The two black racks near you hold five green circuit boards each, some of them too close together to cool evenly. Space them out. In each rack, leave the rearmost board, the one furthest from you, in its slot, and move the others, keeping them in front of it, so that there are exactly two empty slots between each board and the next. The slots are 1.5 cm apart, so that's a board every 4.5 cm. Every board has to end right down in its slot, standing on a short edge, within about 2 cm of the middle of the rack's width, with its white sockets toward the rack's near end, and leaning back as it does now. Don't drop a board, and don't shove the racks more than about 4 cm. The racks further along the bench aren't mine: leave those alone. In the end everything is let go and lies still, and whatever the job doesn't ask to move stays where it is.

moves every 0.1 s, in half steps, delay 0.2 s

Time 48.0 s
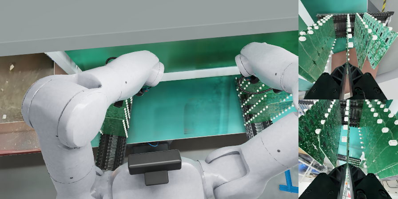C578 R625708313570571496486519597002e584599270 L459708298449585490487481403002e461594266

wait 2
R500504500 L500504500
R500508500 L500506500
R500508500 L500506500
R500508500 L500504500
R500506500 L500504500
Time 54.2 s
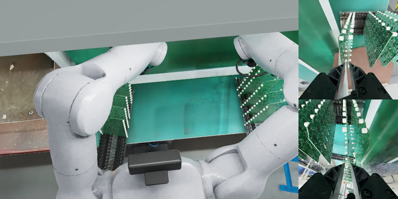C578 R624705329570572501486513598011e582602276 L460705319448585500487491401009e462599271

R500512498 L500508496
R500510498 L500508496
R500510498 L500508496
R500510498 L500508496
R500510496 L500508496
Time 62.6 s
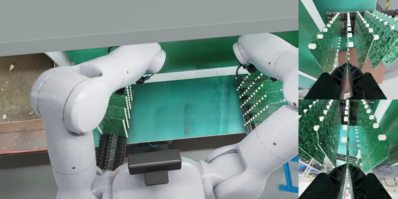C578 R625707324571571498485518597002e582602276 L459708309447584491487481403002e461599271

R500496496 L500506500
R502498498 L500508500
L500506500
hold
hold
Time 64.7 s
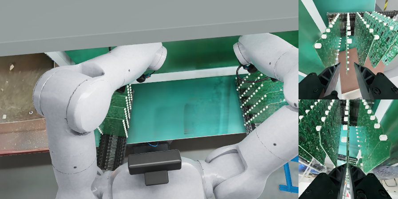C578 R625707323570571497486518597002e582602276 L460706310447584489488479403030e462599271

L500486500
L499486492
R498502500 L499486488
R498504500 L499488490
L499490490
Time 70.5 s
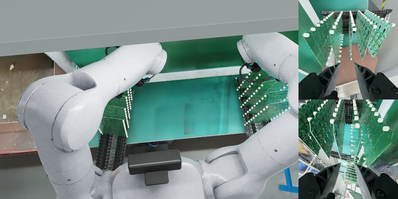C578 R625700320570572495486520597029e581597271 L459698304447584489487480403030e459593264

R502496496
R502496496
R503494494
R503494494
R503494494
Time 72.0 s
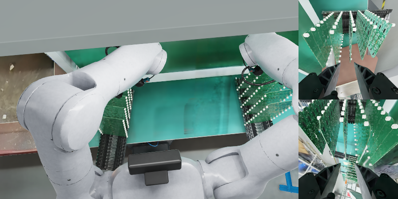C578 R625698318570571496486520597029e581595268 L459698304447584489487480403030e459593264

hold
hold
hold
hold
hold
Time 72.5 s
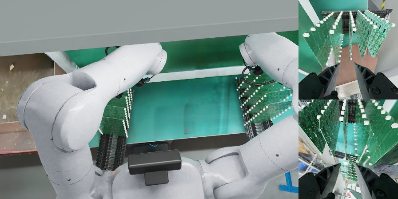C578 R625698318570571496486520597029e581595268 L459698304447584489487480403030e459593264

hold
hold
hold
hold
hold
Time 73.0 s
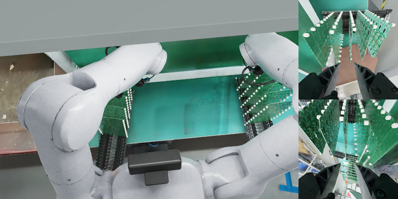C578 R625698318570571496486520597029e581595268 L459698304447584489487480403030e459593264

done
